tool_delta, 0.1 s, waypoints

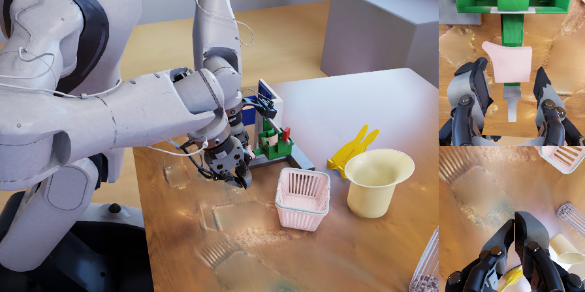R 49 605 702, 39 91 13, 86 -41 31, 0. L 63 707 948, 25 96 9, 36 -1 -93, 50. Camera 822, 0 59 81, 100 0 0

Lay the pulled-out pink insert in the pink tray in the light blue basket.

R500500500500499500500 L500500500500500500477
